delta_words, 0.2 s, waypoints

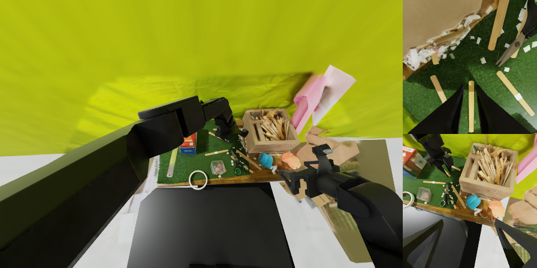R 312 431 112, -18 79 59, 96 0 29, 99. L 129 592 312, 22 97 -13, -48 -1 -88, 24. Base. Camera 605, 0 87 50, 100 0 0

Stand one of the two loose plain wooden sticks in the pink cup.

R tipaway 0 close 1 L left 1 down 7 near 2 tipaway 0 close 6 B500500500
